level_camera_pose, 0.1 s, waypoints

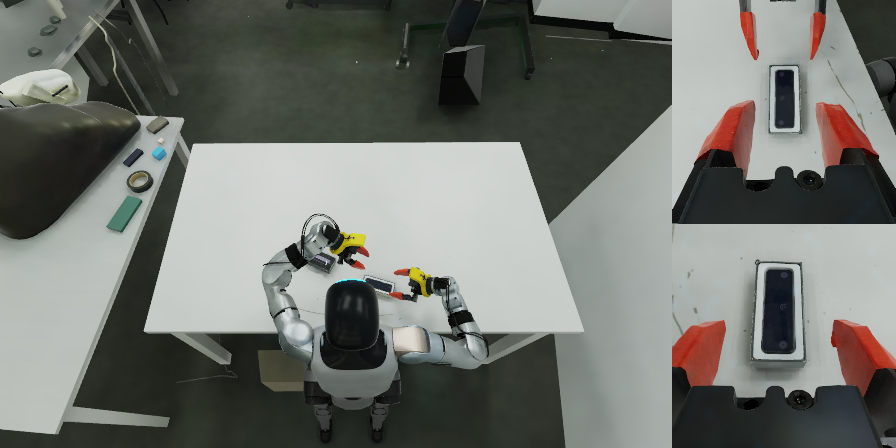R 178 1084 416, -82 51 25, 29 0 96, 66. L 77 976 447, 71 67 -21, -27 -1 -96, 37. Camera 1154, -1 86 51, 100 1 0
R544771354418551525529500596066 L519744362571567479473499404037

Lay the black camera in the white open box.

done
